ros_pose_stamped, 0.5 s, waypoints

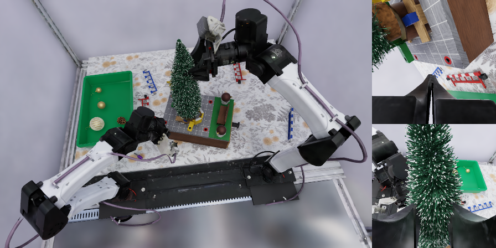R 243 13 424, 1 99 -14, 99 0 11, 33. L 229 109 155, 44 -58 -69, -40 56 -73, 0. Camera -167 44 881, 46 -3 -89, -11 -99 -2
right_pose: {position: {x: 0.2426, y: 0.0128, z: 0.4241}, orientation: {x: -0.507, y: -0.559, z: -0.492, w: 0.435}}
right_gripper: {position: 0.0331}
left_pose: {position: {x: 0.2286, y: 0.1095, z: 0.1550}, orientation: {x: -0.286, y: 0.873, z: -0.374, w: 0.130}}
left_gripper: {position: 0.0000}

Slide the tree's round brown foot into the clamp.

right_pose: {position: {x: 0.2470, y: 0.0111, z: 0.4280}, orientation: {x: -0.494, y: -0.563, z: -0.502, w: 0.432}}
right_gripper: {position: 0.0000}
left_pose: {position: {x: 0.2284, y: 0.1092, z: 0.1551}, orientation: {x: -0.285, y: 0.873, z: -0.374, w: 0.130}}
